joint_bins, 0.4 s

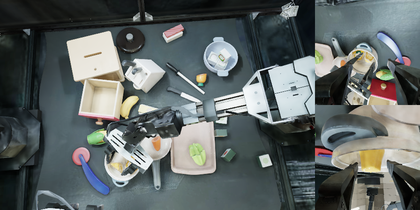R joints 1 35 -4 47 36 103, -119 114 55, -45 46 -76, -69 -72 -3, 46. L joints -40 -5 17 10 66 51, -203 161 188, 0 -26 -97, 8 96 -26, 60. Camera -97 -12 714, 24 -3 -97, -9 -100 1

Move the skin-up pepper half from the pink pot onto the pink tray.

127 128 127 128 128 128 0 128 128 128 128 128 128 253
